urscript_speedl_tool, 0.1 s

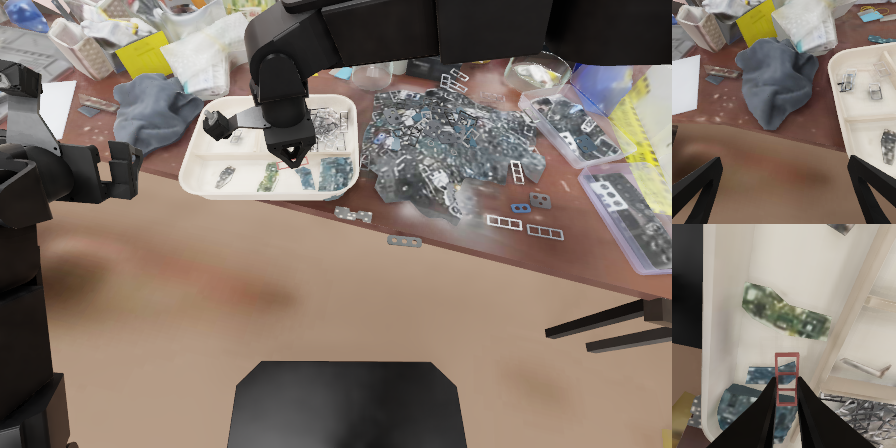R -70 366 331, 0 100 0, -25 0 97, 15. L -322 299 282, -9 55 83, 99 16 0, 99. Base. Camera 408, 0 87 50, 100 0 0

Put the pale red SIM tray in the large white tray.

speedl(in_tool([0.022, -0.030, 0.063, 0.10, 0.05, 0.00]), a=5) # right
rq_move(224) # right
speedl(in_tool([0.000, 0.000, 0.000, 0.00, 0.00, 0.00]), a=5) # left
rq_move(3) # left
set_base([0.000, 0.000, 0.00])
